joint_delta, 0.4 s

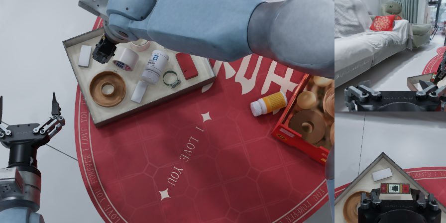R joints 39 82 -102 65 112 -36 0, 629 23 58, 25 23 -94, 75 -66 4, 66. L joints 73 -80 -31 -114 -8 24 7, 534 198 127, 94 -17 -29, -18 -98 -1, 104. Camera 164 7 1101, 26 -7 -96, -26 -97 0

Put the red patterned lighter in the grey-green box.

R482515479471483517472459
